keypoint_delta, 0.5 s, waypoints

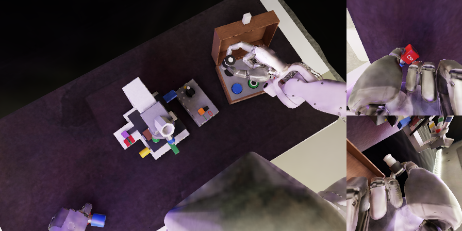R 171 781 329, -94 34 -1, 3 5 -100, 30, tips -56 -75 197, -51 -111 197, -28 -76 100, -9 -79 93, 10 -87 83. L -289 901 -141, -26 97 3, 13 1 99, 34, tips -51 75 197, -50 119 198, -23 75 103, -3 77 97, 16 85 87. Camera 952, 0 98 20, 100 0 0

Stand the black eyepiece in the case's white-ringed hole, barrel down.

R628566521544538562515534594t500500500i500500500m500500500 L500500500498500485502500514t500500500i500500500
